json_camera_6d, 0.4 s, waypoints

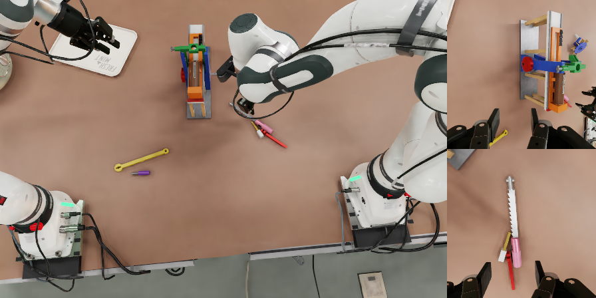R 111 -144 1074, 18 43 88, 65 -73 22, 59. L -330 -299 959, 58 27 77, 82 -20 -54, 44. Camera 1088, -1 -33 -94
{"right": {"position": [0.111, -0.144, 1.074], "rotation": [-0.739, -0.536, 0.409, 0.651, -0.725, 0.224], "gripper": 0.059}, "left": {"position": [-0.330, -0.299, 0.959], "rotation": [-0.012, -0.941, 0.339, 0.816, -0.205, -0.540], "gripper": 0.044}}

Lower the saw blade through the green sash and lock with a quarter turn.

{"right": {"position": [0.118, -0.138, 1.098], "rotation": [-0.755, -0.455, 0.473, 0.612, -0.747, 0.258], "gripper": 0.058}, "left": {"position": [-0.330, -0.299, 0.959], "rotation": [-0.012, -0.941, 0.339, 0.816, -0.205, -0.540], "gripper": 0.044}}
